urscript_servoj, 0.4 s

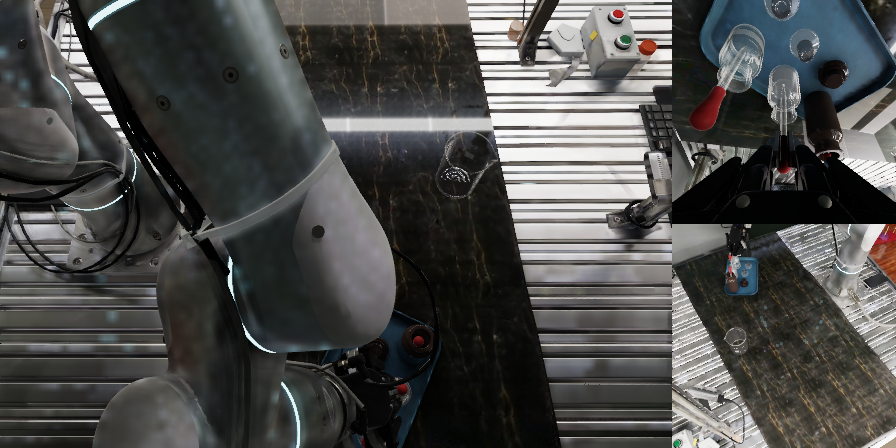R joints 20 -21 -66 125 65 40 76, 450 -310 126, 48 14 -87, -28 96 0, 6. Camera 374 -344 837, -1 37 -93, 100 0 -1
servoj([0.3530, -0.3617, -1.1595, 2.1886, 1.1395, 0.7002, 1.3181])
rq_move(238)

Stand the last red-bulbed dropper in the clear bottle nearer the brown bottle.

servoj([0.3172, -0.4024, -1.1274, 2.1751, 1.1880, 0.6810, 1.2807])
rq_move(185)
